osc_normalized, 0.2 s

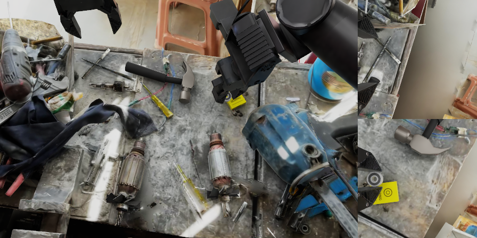R 498 -43 55, 8 4 -100, 50 -86 0, 26. L 570 284 128, 7 3 -100, 33 -94 -1, 74. Camera 155 12 725, 36 7 -93, 18 -98 0

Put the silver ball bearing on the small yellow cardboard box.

[0.068, -0.080, -0.026, 0.000, 0.000, 0.000, 1.00, 0.000, 0.000, 0.000, 0.000, 0.000, 0.000, -0.45]
